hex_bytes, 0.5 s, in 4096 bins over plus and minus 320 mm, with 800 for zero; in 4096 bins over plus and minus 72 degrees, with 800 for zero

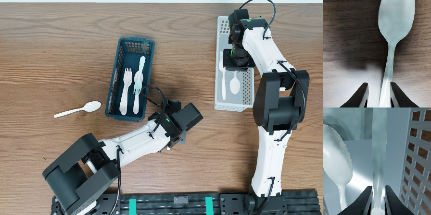R 263 871 444, 14 99 1, 99 -13 -10, 13. L 24 875 221, 4 96 28, 100 -1 -9, 23. Camera 909, 0 95 33, 100 0 0

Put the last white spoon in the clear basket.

73A79757981F7EB803BEB8F65F46207FC760A3EBA9
